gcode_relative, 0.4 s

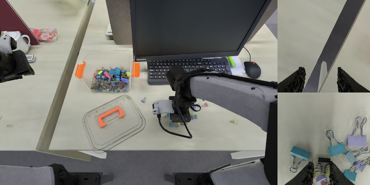R 240 -155 19, -6 -1 -100, 100 0 -6, 21. L 340 393 190, 36 17 -91, 42 -91 0, 40. Camera 45 -9 564, 50 1 -86, 0 -100 -1

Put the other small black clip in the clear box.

T1 G91 G1 X0.6 Y0.3 Z0.4 A0.2 B-0.1 C-0.4 S22.0
T2 G91 G1 X0.0 Y0.0 Z0.0 A0.0 B0.0 C0.0 S39.0
